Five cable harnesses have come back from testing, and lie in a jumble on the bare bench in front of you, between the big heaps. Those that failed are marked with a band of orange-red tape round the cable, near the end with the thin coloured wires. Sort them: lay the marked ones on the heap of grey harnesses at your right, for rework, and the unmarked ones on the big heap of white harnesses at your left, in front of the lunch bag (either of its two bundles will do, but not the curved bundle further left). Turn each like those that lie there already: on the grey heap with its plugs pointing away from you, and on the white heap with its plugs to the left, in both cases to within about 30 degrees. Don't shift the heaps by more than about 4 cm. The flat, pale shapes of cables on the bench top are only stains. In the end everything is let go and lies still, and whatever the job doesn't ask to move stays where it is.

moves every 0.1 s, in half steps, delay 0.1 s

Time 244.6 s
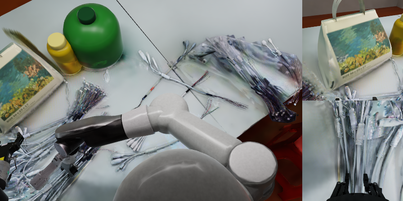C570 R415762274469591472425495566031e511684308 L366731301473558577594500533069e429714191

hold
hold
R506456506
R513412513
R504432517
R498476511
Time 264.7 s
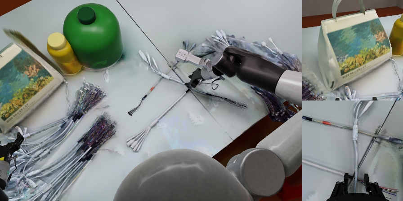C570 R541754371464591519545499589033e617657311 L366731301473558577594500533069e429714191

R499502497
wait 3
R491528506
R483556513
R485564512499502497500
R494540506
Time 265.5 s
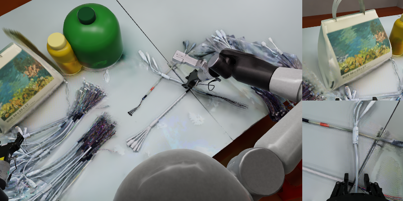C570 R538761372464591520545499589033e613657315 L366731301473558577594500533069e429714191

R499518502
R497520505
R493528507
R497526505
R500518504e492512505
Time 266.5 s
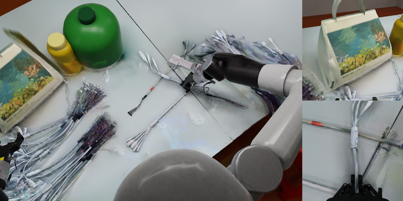C570 R536769374465592519545499589007e607658321 L366731301473558577594500533069e429714191

R502500501500500500494
R482462487502492501494
R464424475503484502494
R437412468504478505494
R428422460504474505494
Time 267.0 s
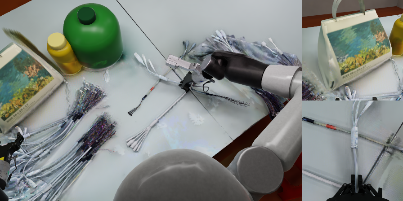C570 R532761369464592517538498592007e609657319 L366731301473558577594500533069e429714191

R454454476502484504494
R483482497
R501496503
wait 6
R476490483500488500494
R453478466500478500494
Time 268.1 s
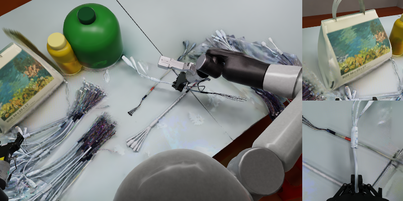C570 R524753365461591514528498596007e609656319 L366731301473558577594500533069e429714191

R440472460501476503494
R443478460501476503494
R442486457500474500494
R440488456500474500494
R440490456501474503494
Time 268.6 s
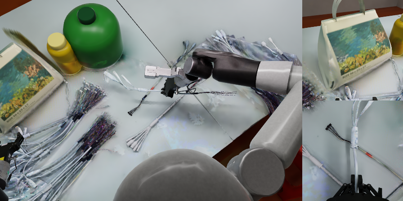C570 R511748354458591505507498600007e604655323 L366731301473558577594500533069e429714191

R440494456500474504494
R442496457499474502494
R443500455499476502494e460510522
R442502457501476503494e461516521
R445506452499478502494
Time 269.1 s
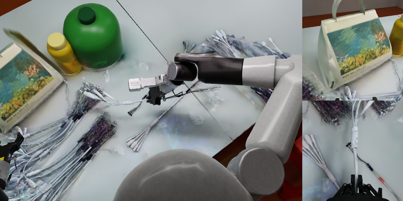C570 R495746344455589495484497599007e595654329 L366731301473558577594500533069e429714191

R442504453499478502494
R441502454498478503494
R442504457501480503494
R444504458501482503494
R441504454501482503494
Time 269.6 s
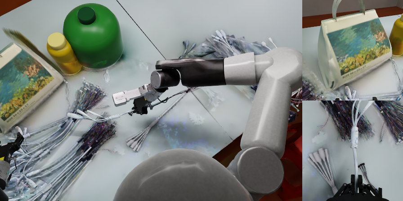C570 R481746332455588487466497594007e583656333 L366731301473558577594500533069e429714191

R443504455501482503494
R441504454501484503494e446520511
R440506456502484501494e444524507
R442508453499484502494
R442506453499486502494
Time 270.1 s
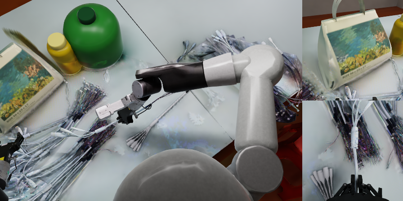C570 R466747322455587481453495588007e569658336 L366731301473558577594500533069e429714191

R441506454502488501494
R441506454502488501494
R441506454500488500494
R440506456500488500494
R441506454501488498494
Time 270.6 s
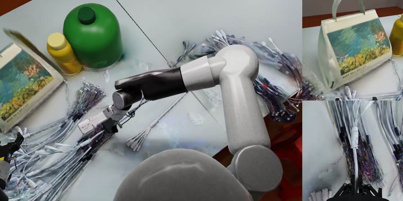C570 R451747311457587477443493582007e553661336 L366731301473558577594500533069e429714191

R441508454503490499494e436524486
R439508455503490499494e436526482
R441510452498490499494
R440508453500490500494
R441508454501492498494
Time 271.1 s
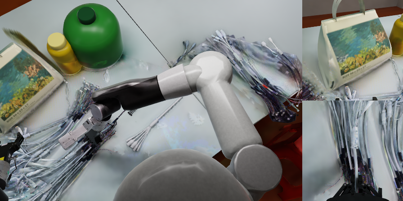C570 R436749301460588475436492577007e536664331 L366731301473558577594500533069e429714191

R442508453501492498494
R440510453502490501494
R440512453502490501494
R446512455501492498494
R467508470
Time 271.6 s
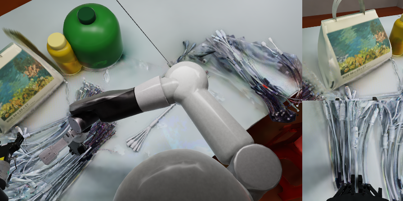C570 R421750291462589474431491571007e520666323 L366731301473558577594500533069e429714191

R476520478500496500494e475528475
R477530484500496500494e477534472
R477530472497496498494
R480524478
R486522484500498500494
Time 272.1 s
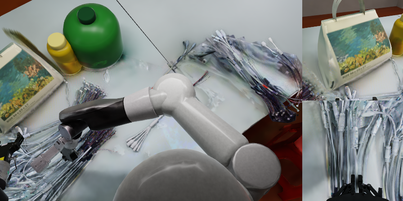C570 R414755286463589473428491569007e513671316 L366731301473558577594500533069e429714191

R492516490
R497514493
R500516496
R502520497
R501520498e501524491
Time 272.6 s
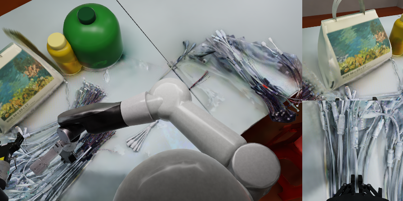C570 R412758284463589472427491568007e511673313 L366731301473558577594500533069e429714191

R499518497e501526491
R501514491
R500508496
R500504496
R500502496
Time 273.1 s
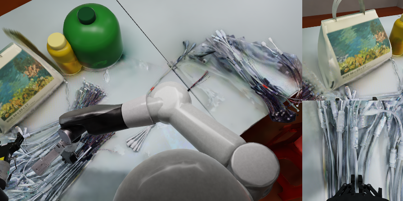C570 R412761284463589472427491568007e511676312 L366731301473558577594500533069e429714191

R500502496
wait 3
R498500499500498500526
R498500499500500500526
R502502501501500498520
hold
hold
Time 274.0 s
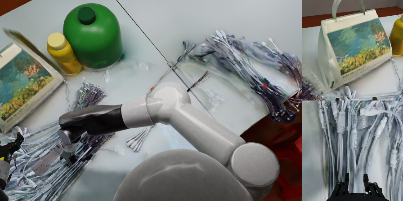C570 R412761284464589472427492568031e511676312 L366731301473558577594500533069e429714191

hold
hold
R507454507
R515412514
R507432516
R501478510
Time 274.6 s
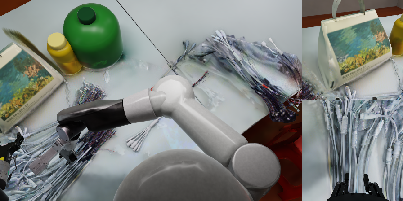C570 R414752285464589472427492568032e513672316 L366731301473558577594500533069e429714191

hold
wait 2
R524500522502500497500
R545498542507500493500
R546498552510502492500
R545496549508500491500
